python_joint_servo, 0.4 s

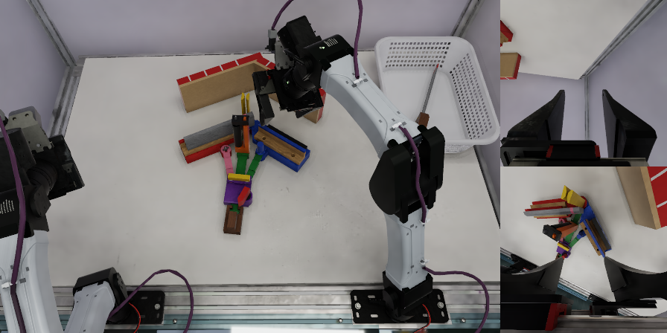R joints 28 116 116 -64 -10 11, 387 -59 175, 31 36 -88, 37 -90 -24, 88. L joints 18 45 65 -60 -2 -1, 196 373 251, 72 25 -64, -34 94 -1, 52. Camera -177 -14 929, 50 3 -87, 0 -100 -3
right.servo_j([0.481, 2.031, 2.030, -1.111, -0.180, 0.192])
right.gripper.move(0.088)
left.servo_j([0.306, 0.791, 1.128, -1.039, -0.027, -0.019])
left.gripper.move(0.052)

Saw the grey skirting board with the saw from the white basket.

right.servo_j([0.570, 1.968, 2.005, -1.068, -0.235, 0.204])
left.servo_j([0.306, 0.791, 1.128, -1.039, -0.030, -0.020])
